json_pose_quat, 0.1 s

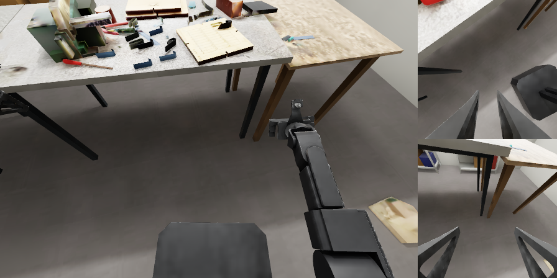R 610 -267 -50, 84 -8 -53, 1 -99 15, 100. L 555 588 85, 41 -21 -89, -45 -89 0, 32. Base. Camera 217 26 468, 51 0 -86, 1 -100 1
{"right": {"position": [0.610, -0.267, -0.050], "rotation": [0.065, 0.875, 0.038, 0.478], "gripper": 0.100}, "left": {"position": [0.555, 0.588, 0.085], "rotation": [0.056, 0.945, -0.225, 0.229], "gripper": 0.032}, "base": [0.000, 0.000, 0.000]}

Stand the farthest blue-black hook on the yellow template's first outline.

{"right": {"gripper": 0.099}, "base": [0.009, 0.002, -0.021]}
